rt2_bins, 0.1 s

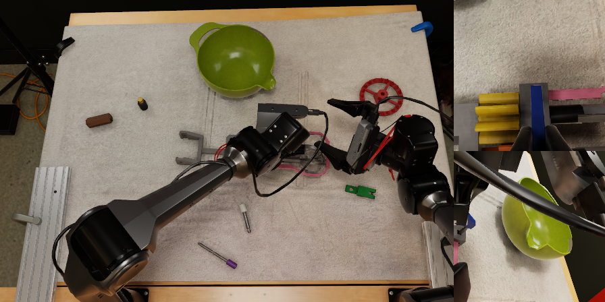R 338 -127 167, 59 77 -25, 61 -21 76, 88. L 337 -12 86, 51 -4 -86, -9 -100 0, 8. Camera -33 17 968, 37 6 -93, 0 -100 -7

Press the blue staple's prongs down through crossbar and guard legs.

0 128 128 128 128 128 128 30 128 128 126 128 128 128 255
